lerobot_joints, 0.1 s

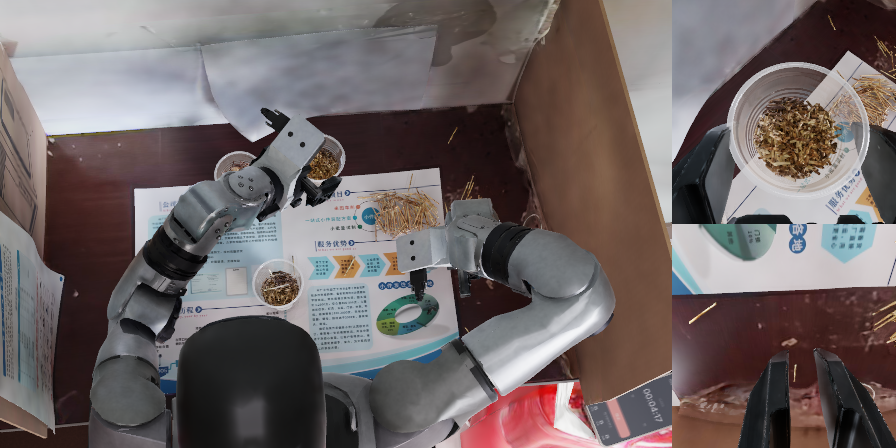R joints -93 -80 114 -22 29 41 41, 217 -250 58, -1 -14 -99, 100 -1 -1, 14. L joints -59 13 -27 1 -44 74 6, 348 -60 122, 49 -57 -66, -75 -66 0, 62. Camera -95 -55 1179, 32 -2 -95, -6 -100 0
{"right_j1.pos": -93.1, "right_j2.pos": -80.1, "right_j3.pos": 113.7, "right_j4.pos": -21.7, "right_j5.pos": 28.9, "right_j6.pos": 41.5, "right_j7.pos": 40.9, "right_grip.pos": 18, "left_j1.pos": -59.1, "left_j2.pos": 12.9, "left_j3.pos": -27.3, "left_j4.pos": 1.3, "left_j5.pos": -44.2, "left_j6.pos": 74.0, "left_j7.pos": 6.1, "left_grip.pos": 76}

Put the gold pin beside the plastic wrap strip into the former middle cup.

{"right_j1.pos": -88.8, "right_j2.pos": -81.9, "right_j3.pos": 116.5, "right_j4.pos": -13.2, "right_j5.pos": 24.9, "right_j6.pos": 34.1, "right_j7.pos": 40.3, "right_grip.pos": 19, "left_j1.pos": -58.0, "left_j2.pos": 11.6, "left_j3.pos": -34.9, "left_j4.pos": 7.8, "left_j5.pos": -43.1, "left_j6.pos": 63.5, "left_j7.pos": 5.2, "left_grip.pos": 59}
